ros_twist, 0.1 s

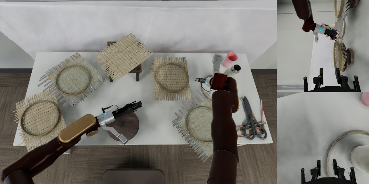R 650 -426 42, 48 -11 -87, -23 -97 0, 29. L 452 -32 153, 43 -90 0, 0 0 -100, 29. Camera 150 -7 994, 40 -2 -91, 1 -100 3

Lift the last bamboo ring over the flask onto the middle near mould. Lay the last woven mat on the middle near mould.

right_twist: {linear: {x: -0.008, y: -0.004, z: 0.000}, angular: {x: 0.00, y: 0.00, z: 0.00}}
right_gripper: {position: 0.030}
left_twist: {linear: {x: 0.105, y: 0.113, z: -0.003}, angular: {x: 0.01, y: 0.01, z: 0.23}}
left_gripper: {position: 0.031}
